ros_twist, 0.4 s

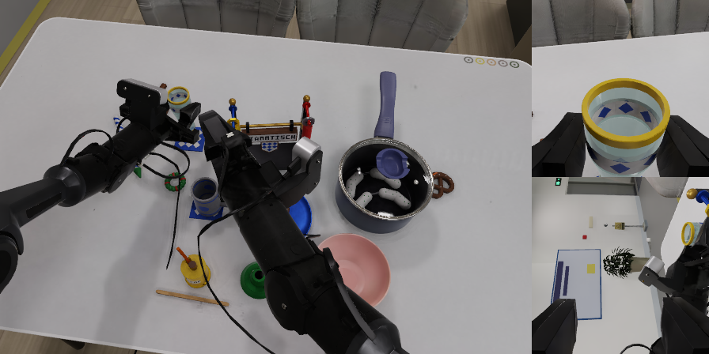R 394 69 284, 80 60 -8, -6 -5 -100, 50. L 582 196 109, 90 -26 -35, -28 -96 0, 42. Camera 116 -37 698, 49 7 -87, 14 -99 0

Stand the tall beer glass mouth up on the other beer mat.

right_twist: {linear: {x: -0.002, y: -0.001, z: 0.004}, angular: {x: 0.00, y: 0.00, z: 0.00}}
right_gripper: {position: 0.050}
left_twist: {linear: {x: 0.001, y: -0.001, z: -0.023}, angular: {x: 0.00, y: -0.02, z: -0.01}}
left_gripper: {position: 0.000}
